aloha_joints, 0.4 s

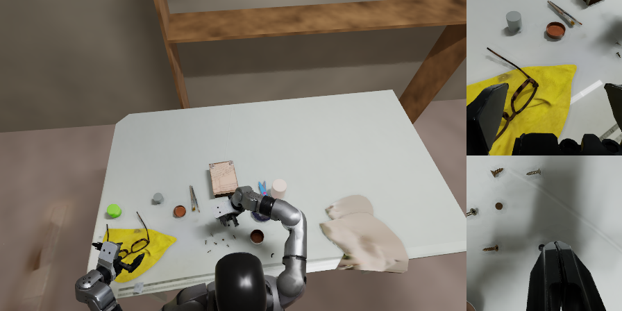R joints -102 -32 85 17 46 31 60, 285 35 35, -14 38 -91, 94 35 0, 0. L joints 41 69 85 -4 -38 48 -86, 163 344 152, 71 -41 -57, -48 -88 4, 81. Camera -106 13 1050, 56 -2 -83, -7 -100 -2
[0.708, 1.200, 1.478, -0.063, -0.666, 0.840, -1.497, 1.00, -1.779, -0.555, 1.486, 0.297, 0.806, 0.541, 1.046, 0.00]

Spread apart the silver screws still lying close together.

[0.708, 1.200, 1.478, -0.063, -0.666, 0.840, -1.497, 1.00, -1.728, -0.539, 1.504, 0.299, 0.791, 0.532, 0.992, 0.00]
